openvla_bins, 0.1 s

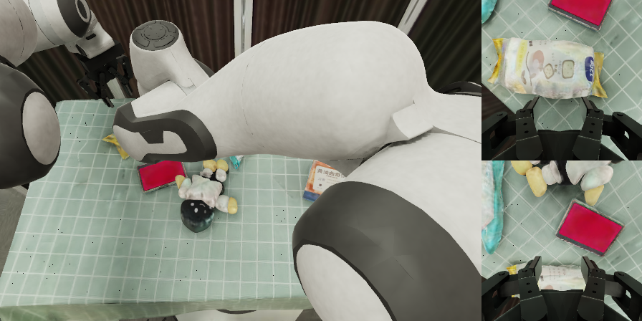R -175 -66 756, -15 37 92, -69 63 -36, 50. L -327 -173 824, 15 62 77, -70 62 -36, 50. Camera 756, 0 -48 -88

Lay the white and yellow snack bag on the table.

122 128 136 129 129 131 150 127 127 135 128 129 129 150
